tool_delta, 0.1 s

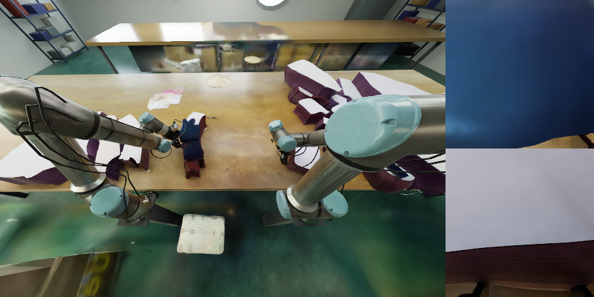R 443 758 426, 49 83 -26, -46 0 -89, 85. L -308 753 578, 46 89 9, 19 1 -98, 88. Camera 777, -1 82 57, 100 1 0

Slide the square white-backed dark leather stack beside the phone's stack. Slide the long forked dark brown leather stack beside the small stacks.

R521494513500500500499 L522502512498501504500
